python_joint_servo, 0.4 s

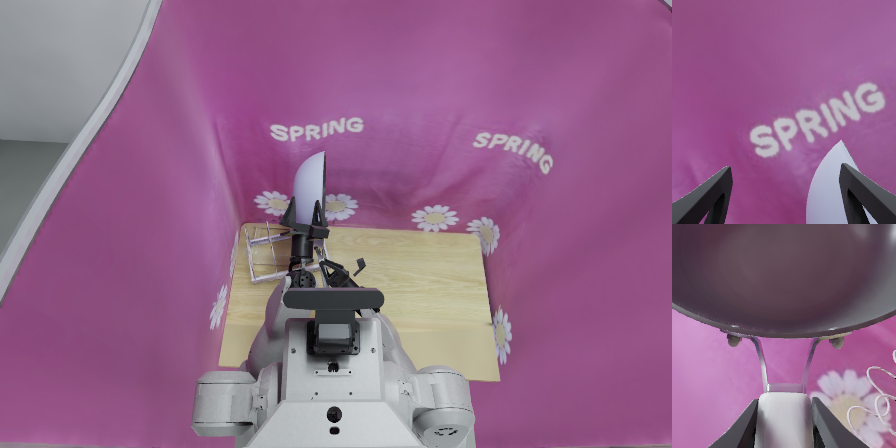R joints 14 -13 20 110 -70 -14 32, 454 25 306, 58 70 41, 60 -2 -80, 31. L joints 6 6 -28 -142 -38 42 -1, 481 72 622, 93 -5 36, 13 -88 -46, 66. Camera -90 14 1481, 51 -2 -86, -1 -100 2
right.servo_j([0.252, -0.223, 0.354, 1.926, -1.221, -0.247, 0.560])
right.gripper.move(0.031)
left.servo_j([0.105, 0.108, -0.485, -2.472, -0.665, 0.734, -0.025])
left.gripper.move(0.066)

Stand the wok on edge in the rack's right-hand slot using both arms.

right.servo_j([0.193, -0.229, 0.355, 1.917, -1.456, -0.491, 0.512])
right.gripper.move(0.000)
left.servo_j([0.071, 0.095, -0.296, -2.540, -0.573, 0.721, 0.095])
